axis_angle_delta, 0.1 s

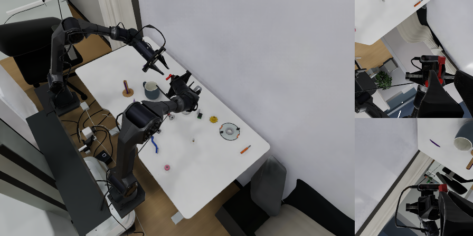R 430 -51 343, 35 86 -37, -80 6 -60, 4. L 423 12 348, 16 -93 -35, 81 -8 58, 29. Camera -2 -611 1095, 34 43 -84, 78 -62 0

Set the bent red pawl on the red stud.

right position: 0.0 0.0 0.0; rotation: 0.56 0.83 -0.06 0.1; gripper: 0.0
left position: 0.4 0.0 0.5; rotation: -0.85 -0.53 0.00 1.6; gripper: 3.0
